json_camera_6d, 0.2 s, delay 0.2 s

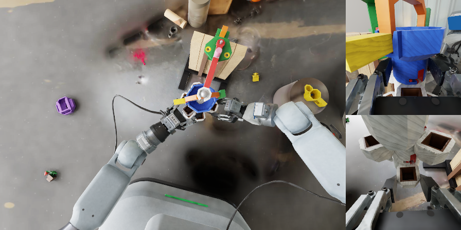R 148 -30 804, -73 -13 67, 24 -97 7, 40. L 91 -50 675, 78 -62 0, 62 78 -7, 58. Camera 967, -5 -7 -100
{"right": {"position": [0.148, -0.030, 0.804], "rotation": [-0.644, -0.210, -0.736, 0.239, -0.969, 0.068], "gripper": 0.040}, "left": {"position": [0.091, -0.050, 0.675], "rotation": [-0.042, -0.060, -0.997, 0.620, 0.781, -0.073], "gripper": 0.058}}

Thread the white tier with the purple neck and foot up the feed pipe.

{"right": {"position": [0.143, -0.018, 0.802], "rotation": [-0.602, -0.330, -0.727, 0.423, -0.904, 0.060], "gripper": 0.001}, "left": {"position": [0.092, -0.049, 0.677], "rotation": [-0.039, -0.065, -0.997, 0.619, 0.782, -0.075], "gripper": 0.017}}
